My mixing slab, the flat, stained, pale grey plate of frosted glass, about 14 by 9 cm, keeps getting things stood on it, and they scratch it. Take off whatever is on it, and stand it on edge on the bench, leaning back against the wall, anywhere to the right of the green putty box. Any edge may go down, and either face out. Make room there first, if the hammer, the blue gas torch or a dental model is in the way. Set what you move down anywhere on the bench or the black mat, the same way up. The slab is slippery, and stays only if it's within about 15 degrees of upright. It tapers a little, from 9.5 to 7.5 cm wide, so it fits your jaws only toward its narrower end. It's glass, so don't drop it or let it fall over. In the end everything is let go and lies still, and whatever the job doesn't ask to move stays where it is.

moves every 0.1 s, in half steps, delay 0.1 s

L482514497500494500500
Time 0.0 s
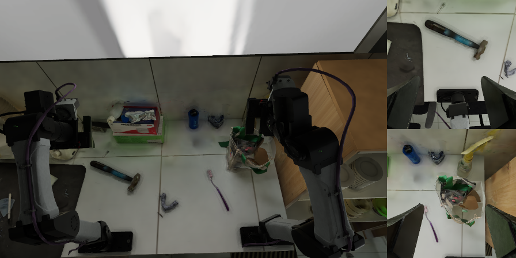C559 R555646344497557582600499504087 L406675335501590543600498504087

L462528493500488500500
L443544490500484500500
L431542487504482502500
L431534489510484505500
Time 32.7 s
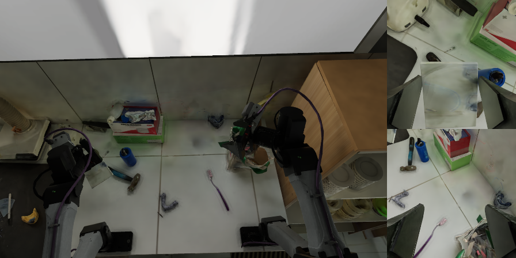C559 R531663340416529546547497588087 L403699337473552581589482541080

L539412513543492513490
L555410514547496513490
L533412510544492507490
L528410508546488505490
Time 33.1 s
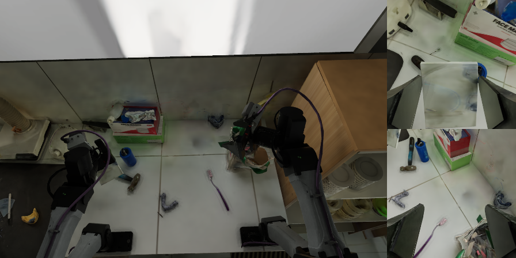C559 R531663340416529546547497588087 L415696338476545586593486533080

L531406510548488503490
L555404512550496504490
L533412510546492499490
L527414514544488497490
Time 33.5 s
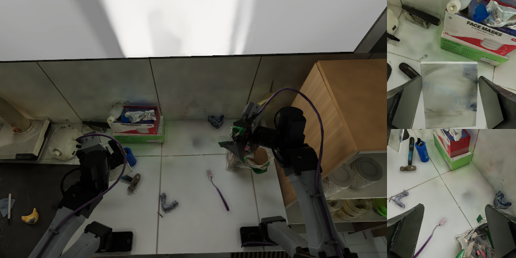C559 R531663340416529546547497588087 L426692340480534592596488526080

L535418517544488497490
L553416520544492497490
L535422515541492493490
L527422520541488493490
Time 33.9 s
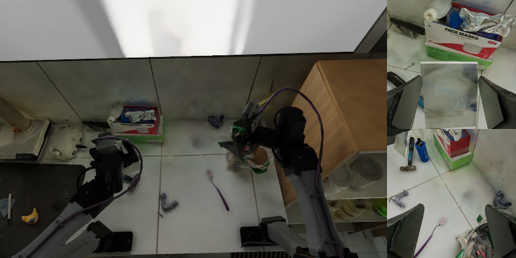C559 R531663340416529546547497588087 L437690342482525595597490521080

L530422526541488493490
L550426534538492495490
L534430522535492492490
L532424524537492491490
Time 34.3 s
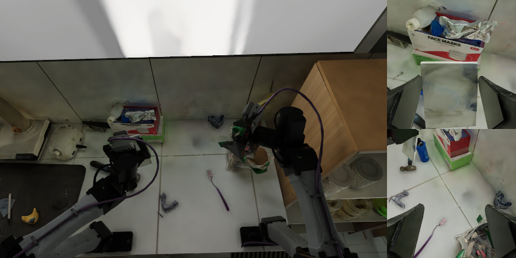C559 R531663340416529546547497588087 L447690347482518597598494520080

L536418529539490489490
L554424536539494491490
L536424527533494488490
L536410527537494487490
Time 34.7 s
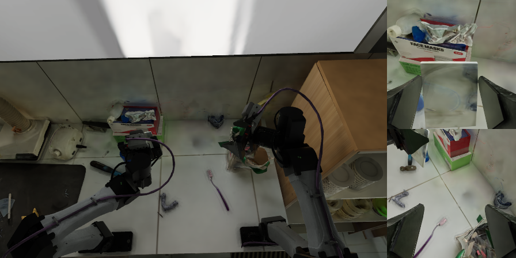C559 R531664340416529546547497588087 L457692352483511598598498517080

L542396529539494483490
L562400536541496485490
L546400529535496482490
L544396529537496481490
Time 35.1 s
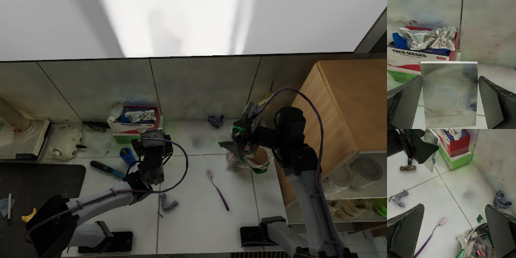C559 R531664340416529546548498588087 L467693357485503599599501515080

L546390531537496481490
L563394539539498483490
L546404525533498482490
L542414527531498484490
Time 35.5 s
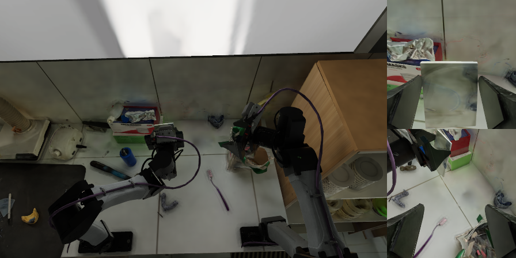C559 R531664340416529546548497588087 L477691363486495599599502514080

L542418533531500484490
L551422542533500484490
L549446546529504488490
L543456547529508490490
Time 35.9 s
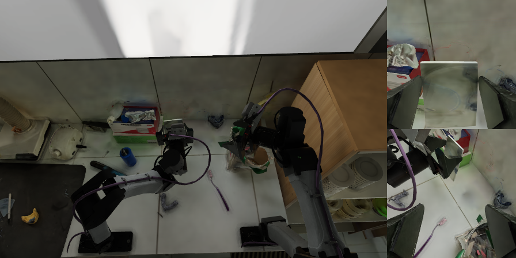C559 R531664340416529546548497588087 L484694369485489598599503515080

L541462551527510492490
L540464557527512492490
L536466561527512492490
L530468564527512492490
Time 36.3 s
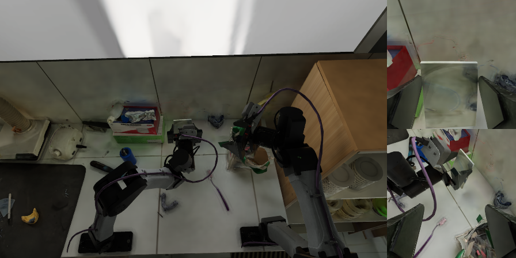C559 R531664340416529546548497588087 L492704376491487599599508510080

L521452550527510490490
L523450548527510490490
L525444546527510488490
L525444548527510488490
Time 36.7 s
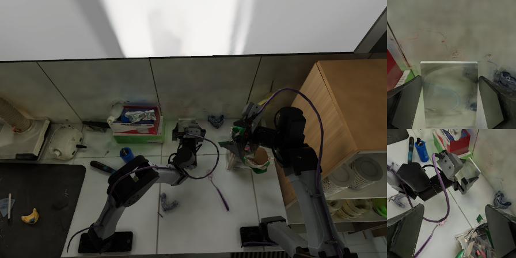C559 R531664340416529546548497588087 L496711382495485599599511506080

L519446543525508490490
L513440537525506490490
L512432535525506490490
L510426531525506488490
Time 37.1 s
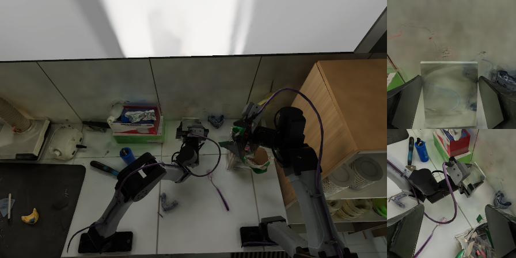C559 R531664340416529546548497588087 L499717386499484599599513504080

L506424528523504488490
L504424526523504488490
L504426526523504488490
L504430526521504487490
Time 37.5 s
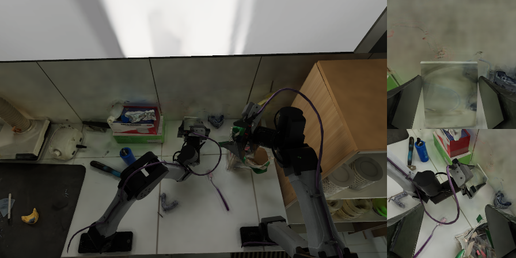C559 R531664340416529546548497588087 L501718388500482598599513502080

L502434526521502489490
L500434524519502489490
L499432520519502491490
L497434518517502491490
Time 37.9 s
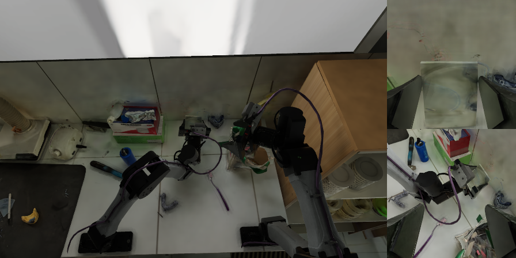C559 R531664340416529546548497588087 L502718390501480598599512501080

L497434516517502491490
L495434516517500491490
L495434516517500491490
L495436514515500491490
